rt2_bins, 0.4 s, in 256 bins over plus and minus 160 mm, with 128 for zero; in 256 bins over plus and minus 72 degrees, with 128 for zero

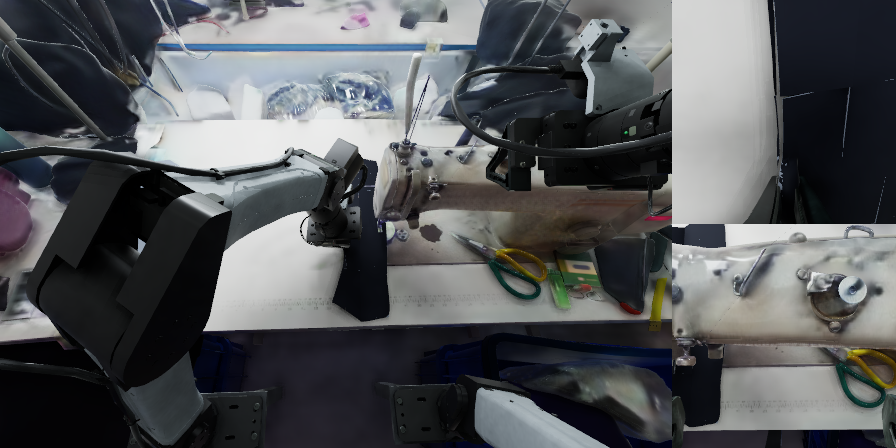R 269 -250 306, 45 1 -89, 0 -100 -1, 98. L 309 -39 18, -2 -29 -96, -9 -95 29, 9. Camera 64 -1 561, 47 -3 -88, -3 -100 2

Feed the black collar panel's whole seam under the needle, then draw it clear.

0 128 128 128 128 128 128 0 160 126 128 128 128 128 247
